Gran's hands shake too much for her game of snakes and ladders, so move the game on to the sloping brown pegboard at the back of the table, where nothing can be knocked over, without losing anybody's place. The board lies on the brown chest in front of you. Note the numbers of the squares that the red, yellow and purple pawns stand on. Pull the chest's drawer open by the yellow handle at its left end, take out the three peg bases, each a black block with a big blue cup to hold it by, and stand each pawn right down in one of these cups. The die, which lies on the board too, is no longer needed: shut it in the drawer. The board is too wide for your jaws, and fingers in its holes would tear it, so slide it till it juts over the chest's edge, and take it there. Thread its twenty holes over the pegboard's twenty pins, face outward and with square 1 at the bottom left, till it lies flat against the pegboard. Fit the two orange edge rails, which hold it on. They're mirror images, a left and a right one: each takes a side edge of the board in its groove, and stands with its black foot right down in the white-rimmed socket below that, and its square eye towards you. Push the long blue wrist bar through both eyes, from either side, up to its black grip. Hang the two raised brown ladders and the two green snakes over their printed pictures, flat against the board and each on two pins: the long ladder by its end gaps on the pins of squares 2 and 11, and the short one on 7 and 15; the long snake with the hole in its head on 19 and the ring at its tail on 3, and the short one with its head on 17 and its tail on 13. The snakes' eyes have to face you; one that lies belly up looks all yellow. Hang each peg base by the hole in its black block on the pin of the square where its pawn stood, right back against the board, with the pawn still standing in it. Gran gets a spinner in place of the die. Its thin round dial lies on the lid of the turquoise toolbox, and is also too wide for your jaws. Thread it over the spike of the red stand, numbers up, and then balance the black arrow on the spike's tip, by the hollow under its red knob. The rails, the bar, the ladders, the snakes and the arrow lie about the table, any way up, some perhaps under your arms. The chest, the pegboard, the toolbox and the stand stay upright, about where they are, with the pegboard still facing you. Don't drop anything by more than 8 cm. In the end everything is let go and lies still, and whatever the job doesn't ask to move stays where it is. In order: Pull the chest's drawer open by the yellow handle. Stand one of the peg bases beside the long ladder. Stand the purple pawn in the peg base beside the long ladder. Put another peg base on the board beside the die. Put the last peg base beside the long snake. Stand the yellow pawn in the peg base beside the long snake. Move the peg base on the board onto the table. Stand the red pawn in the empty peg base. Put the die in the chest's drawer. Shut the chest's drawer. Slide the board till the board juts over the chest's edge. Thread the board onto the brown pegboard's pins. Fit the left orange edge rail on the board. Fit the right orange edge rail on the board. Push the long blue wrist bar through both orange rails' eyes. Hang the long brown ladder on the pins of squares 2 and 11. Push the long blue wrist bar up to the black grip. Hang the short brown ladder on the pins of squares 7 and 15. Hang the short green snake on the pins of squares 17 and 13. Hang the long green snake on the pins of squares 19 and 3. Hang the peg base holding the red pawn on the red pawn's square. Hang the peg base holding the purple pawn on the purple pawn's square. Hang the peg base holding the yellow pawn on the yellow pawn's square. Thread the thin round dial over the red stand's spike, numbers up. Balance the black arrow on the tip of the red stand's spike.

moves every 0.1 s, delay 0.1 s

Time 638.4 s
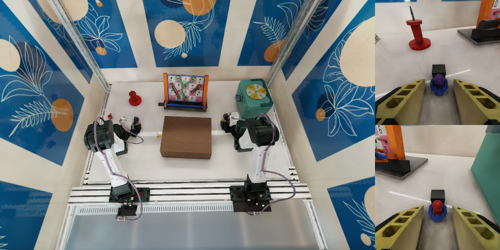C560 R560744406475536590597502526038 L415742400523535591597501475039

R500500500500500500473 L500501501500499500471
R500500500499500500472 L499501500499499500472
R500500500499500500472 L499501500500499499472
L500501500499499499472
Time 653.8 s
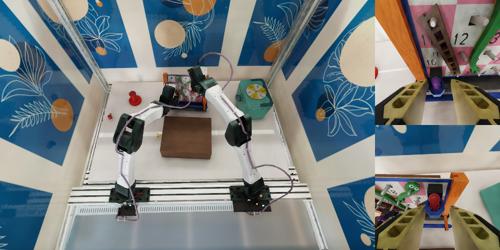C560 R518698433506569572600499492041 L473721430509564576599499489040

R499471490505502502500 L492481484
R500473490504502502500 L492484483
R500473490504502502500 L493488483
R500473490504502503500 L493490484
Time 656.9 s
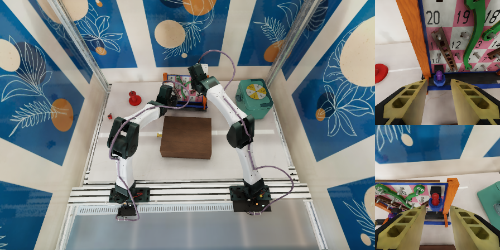C560 R517690431505566575600502491041 L471713426509562578599499489040

R500494496
R500494496
R500494496
R500494496
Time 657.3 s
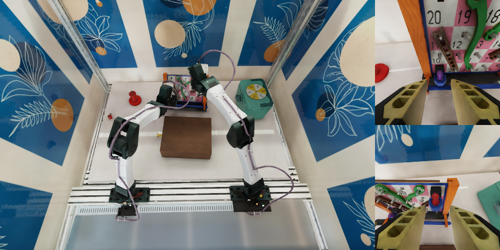C560 R517690431505566575600502491041 L471713426508562578599499490040

R500494496
R500494496
R511475487503500502508 L490482490504497499500
R522457478506500503508 L479464479508494498500
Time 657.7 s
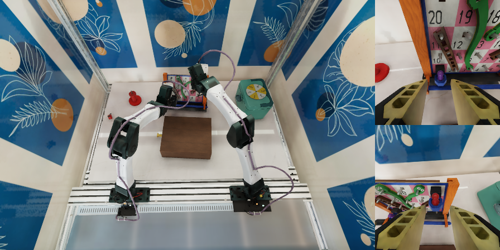C560 R518691431505566575600502491042 L470714425508563578600499491040

R533450478508500504511 L471457475510491497506
R535445487511499506507 L469455481513489497506
R537453498511499506500 L468465486512488497500
R527474504508498504500 L474483494508490498500
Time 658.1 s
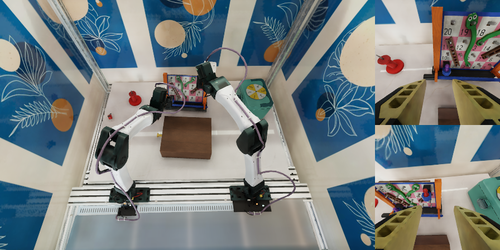C560 R527677423505562578599505490055 L463702415503557582600498498045

R525486505506497503507 L471489494508488499500
R525489504505496502507 L468489492509487498500
R531483503507496502500 L463487487511485498500
R527477504508497503500 L470483494511488498500
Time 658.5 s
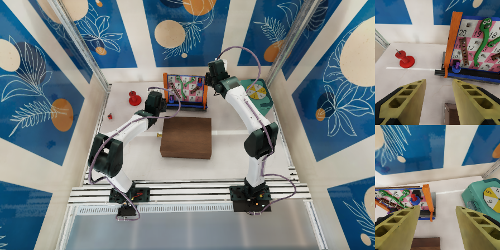C560 R538675424506560580599506488061 L454701409494554584600498509045

R528476503509496503506 L470484495511487498505
R528480504509496502506 L469488493511486498505
R534486503508496501500 L463494488510484498500
R527487504507496501500 L470493492510487498500
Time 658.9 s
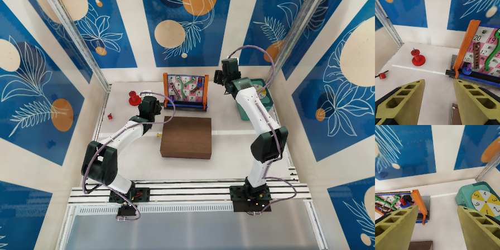C560 R550671424507556582599507487067 L444699404483549586598497521050

R527488505508496500507 L470493493510487498500
R527490505508495500507 L469496491511486498500
R533493504508496499500 L465499486510484499500
R527491504507496500500 L472497491509487499500
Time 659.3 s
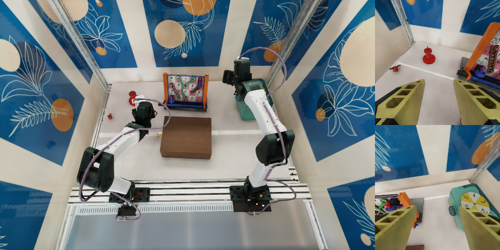C560 R562671424509555583599507485074 L434701398472545585594496533050

R526492505507496499500 L472497490510487499505
R526495505507495499500 L470500488510486499505
R532500504506496498500 L465506482510484499500
R526498504506496499500 L472502489509487499500
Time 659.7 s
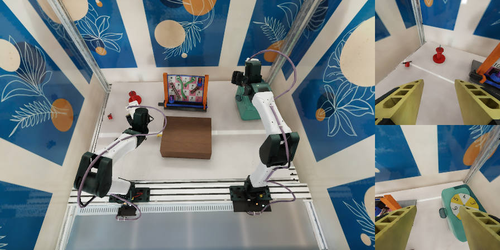C560 R574673424511554584598505483074 L426704392461541583589494545054

R523501505505496498500 L473502488509486500500
R522503505505495498500 L472503486509486500500
R527509505503495498500 L468509480508484500500
R523505504504496499500 L474506485507487500500
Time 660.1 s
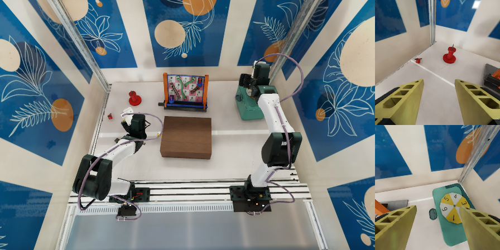C560 R584678425514555583598503482074 L417708386451538578583493556054

R519507506503496499500 L476506485508487501500
R514513508502495499500 L475508483508486501500
R516519509500495499500 L471515478507484501500
R514519509500496499500 L477509485506487501500
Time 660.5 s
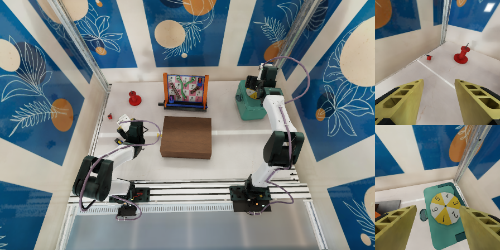C560 R593681424515555582598502480074 L410713378441535572575493565054

R512525512498496500500 L478511485505488501500
R509533514496496501500 L478516483504488502500
R507534514496496501500 L479521482501488502500
R507535515496496501500 L482522483500489503500
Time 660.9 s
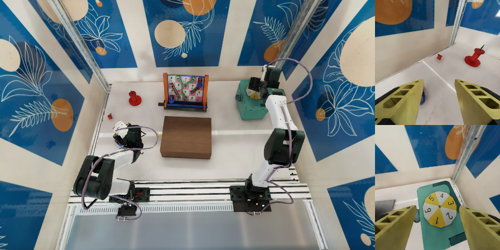C560 R598686425516557580598501479074 L403718372432533566568492573054

R505531515497496501500 L486516487501491502500
R504529516497496501500 L487515488501492502500
R502523514498496501500 L489510492501494502500
R501513512500496501500 L491511495501495502500
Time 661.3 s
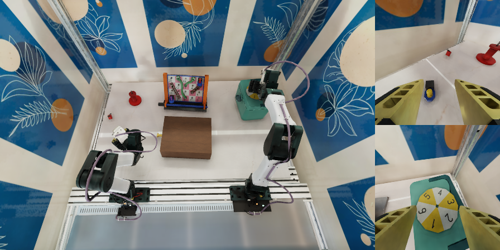C560 R600695427516562576598500479074 L400724367427532560562494578054

R500504510502496501500 L493511496500496501500
R500501510503496501500 L493512496499496501500
R500501510503496501500 L494511496499496501500
R500501510503496500500 L494512495498496502500
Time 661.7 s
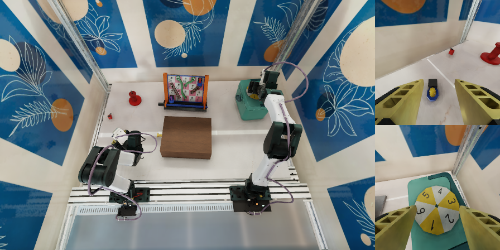C560 R600696427516564576598500479074 L398726366425532558560495580054

R500501510503496500500 L494513495498496502500
R500501510503496500500 L494512495498497502500
R500501510503496501500 L494509496499497501500
R500501510503496501500 L495506497
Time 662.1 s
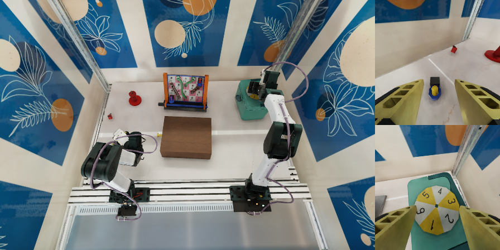C560 R600696427516564576598500480074 L398729365424532557559497581054

R500501510503496501500 L496505498
R499501510503496501500 L496505498
R499501510503496501500 L496505498
R499501510503496500500 L496505498
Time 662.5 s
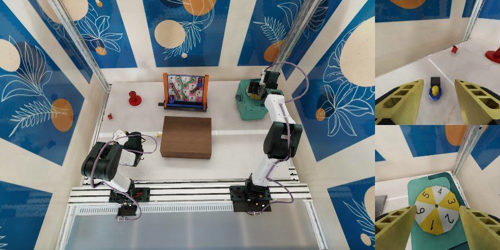C560 R600696427515564576598500480074 L397729365424532557559496581054

R499501510503496500500 L496506498
R500501510503497500500 L496506498
R500501510503497501500 L496506497
R500501510503497501500 L496505497
R500501510503497501500 L496505497
R499501510503497501500 L496505497
R500501510503497501500 L496505497498498501500
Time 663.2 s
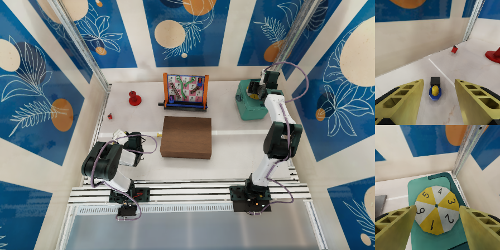C560 R600696427515564576598500480074 L397729365424532557559496581054

R500501509502497500500 L496505498
R500501508502497500500 L497505498
R500501508502497500500 L497505498
R500500508502497500500 L497504498
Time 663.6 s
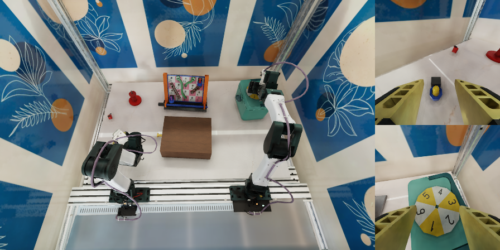C560 R600697428515563576598500481074 L397729365424532556558497581054

R500500508502497500500 L498504498
R500500508502498500500 L498504498
R500500508502498501500 L498504499
R500500508502498501500 L498504499
R500500508502498501500 L498504499
R500501508502498501500 L498504499
R500501508502498501500 L498504499
R500500506 L498503499
R500499505
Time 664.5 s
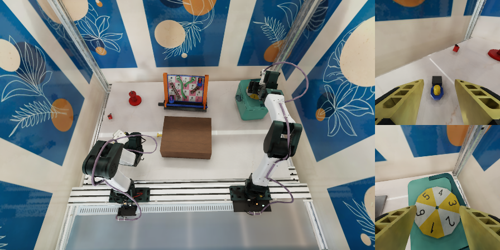C560 R600697428514563576598501481074 L397730364423533555558498582054

R500498505
R500498505
R500498505
R500499505
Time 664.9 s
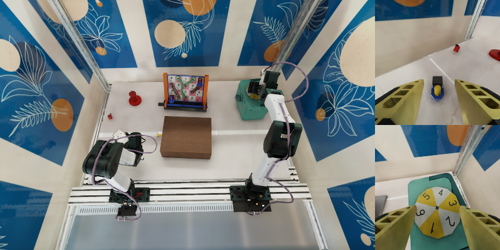C560 R600697428514563576598501481074 L397730364423533555557498582054

R500498505
R500498505
R500499505
R500498505
R500498505
R501491513504498499500 L500502502
R502483521507498499500 L500505503501500500500
R504482530508498499500 L500507504502500500500
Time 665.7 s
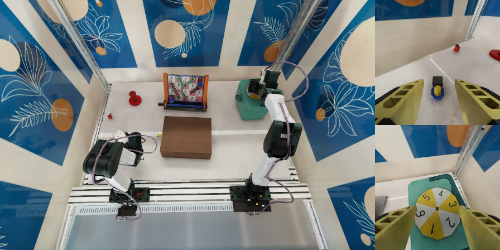C560 R600696430514562577598501481074 L396731364423533554557498582054

R504487533508498499500 L500506505504499500500
R504499529505498499500 L500504505505499500495
R503508523 L500503505506499499495
R502514518500499500500 L500502505506500499500
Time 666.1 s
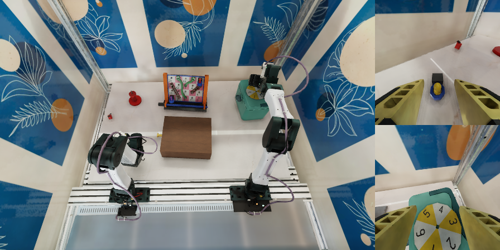C560 R601692439514557581598501482074 L396735365422532554557498582051

R502515516 L500503505505500499500
R502516513499499500500 L500505503503500499500
R501516511 L501507501501500500500
R501511509 L501504501
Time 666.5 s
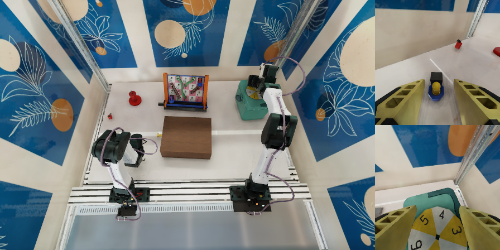C560 R602698442514559579598501482074 L396737365422531554556497583050

R501510508500499500500 L501505500499500500500
R501510507500499500500 L501505499
R500511507 L501507498498500500500
R500510507500499500500 L501507498
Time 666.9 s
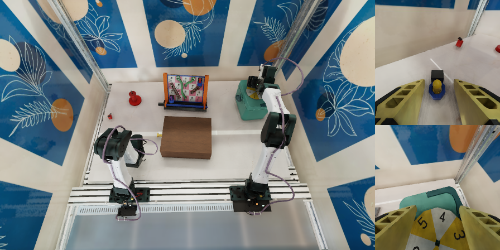C560 R602701443514560578598501482074 L396739365422532554556498583050

R500510506499499500500 L501506498498500500500
R500510506 L501507498497500500500
R500508505 L501506499
R500508504 L501504499
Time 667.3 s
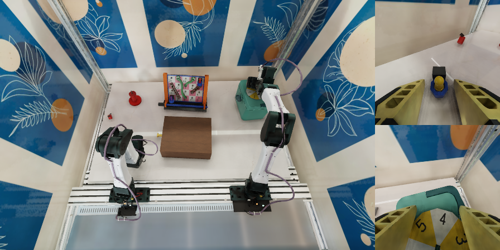C560 R602703444514561578598501482074 L396741364422533553556500583050

R500509504499499500500 L501502500
R500508504 L501502500
R500508504 L501502500
R500506504 L501502500
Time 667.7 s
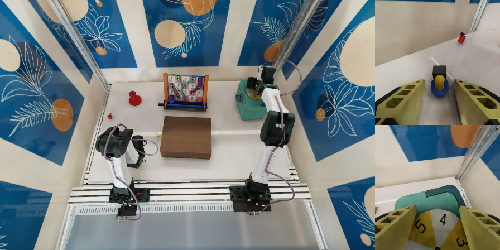C560 R602705444514562577598501482074 L396741364421533552556501583050

R500504503 L501502500
R500504503 L501502500
R500504503 L501502500
R500504503 L501502500
R500505503 L501502500
R500505503
R500505503
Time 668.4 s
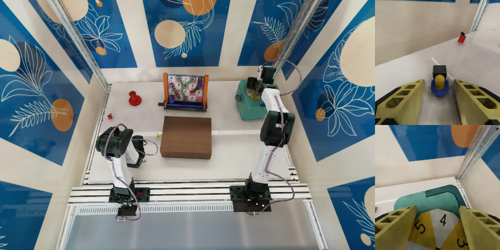C560 R602705444514562577598501482074 L396741364421533552556501583050

R500505503
R500504503
R500504503
R500501502
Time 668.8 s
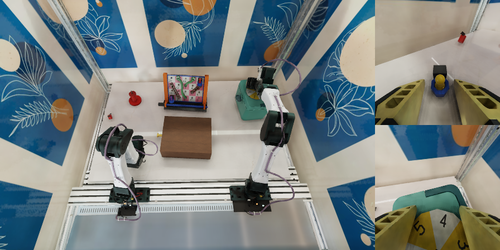C560 R602706444514562577598501482074 L396741364421533552556501583050

hold
hold
hold
hold
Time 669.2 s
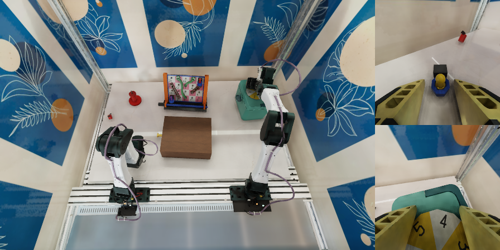C560 R602706444514562577598501482074 L396742363421534552556501583050

hold
hold
hold
hold
hold
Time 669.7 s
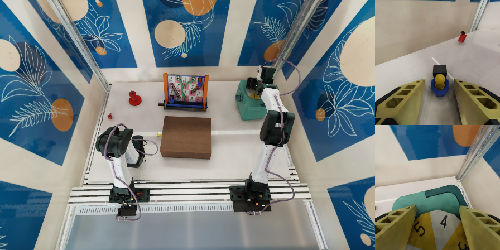C560 R602706444513562577598501483074 L396742364421534552556501583050

hold
hold
R500502501 L500500500500500500460
R500504501499500501500 L500499501500500500460
R500506496496500501500 L500500500500500500470
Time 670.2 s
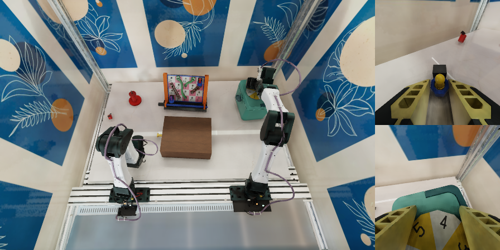C560 R602706445513562577598501483074 L396742364421534552556501583029

R499508492493500501500 L500500500500500500472
R498509486490500502500 L500500500500500500472
R497513482487500502500 L500500500500500500472
R496517479485500503500
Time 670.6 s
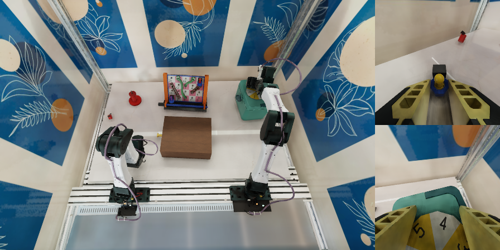C560 R602705445513563576599501483074 L396742364421534552555501583028

R496519477484500503500
R496518476483500503500
R496515475483500503500
R496513474483500503500
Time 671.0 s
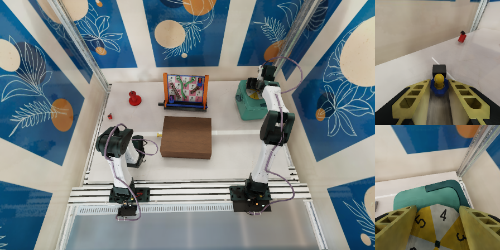C560 R602706442512569571599501483074 L396742364421534552555501583028

R496512472483500503500
R496513471483500503500
R495514471483500503500
R495515471483500502500
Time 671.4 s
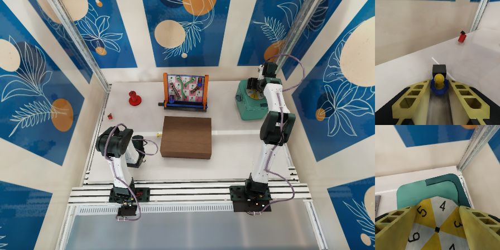C560 R601705438510576565598501483074 L396742364421534552555501583028

R495514471484500502500
R495513470484500502500
R495512470484500502500
R495510475487500502500
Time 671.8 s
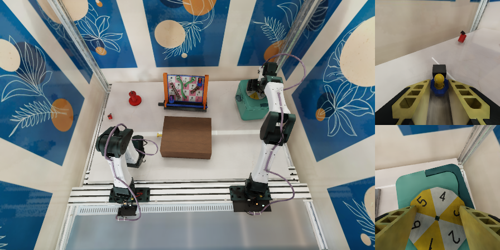C560 R601706433509581558599501483074 L396742364421534552555501583028

R496509476487500502500
R496510476487500502500
R496510476488500502500
R496509476488500502500
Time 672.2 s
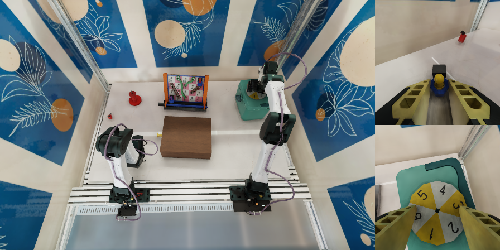C560 R600705430509584554599501483074 L396742364421534552555501583028

R496507476488500502500
R496504477489500502500
R496504480491500501500
R497508481491500501500
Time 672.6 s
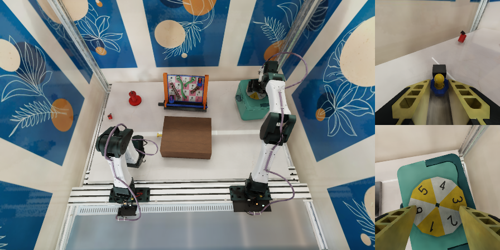C560 R600704428508586551599501483074 L396742364421534552555501583028

R497509482491500501500
R497508483492500501500
R497508484492500501500
R497507485492500501500
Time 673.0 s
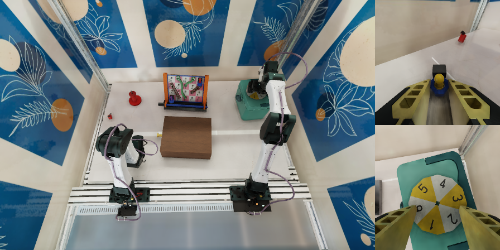C560 R600705428508586550599501483074 L396742364421534552555501583029

R497507485492500501500
R497508485493500501500
R497509485493500501500
R497510485492500501500
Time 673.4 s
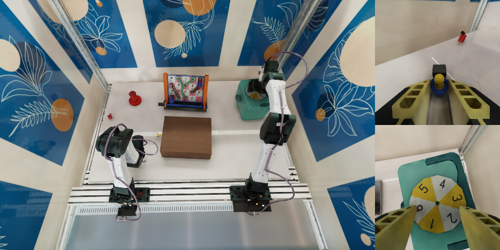C560 R600704428508586550599501483074 L396742364421534552555501583029

R497510485492500501500
R497510485492500501500
R497510485492500501500
R499504495498500500500
R501496507504500499500
R503489519510500498500
R504482529515500497500
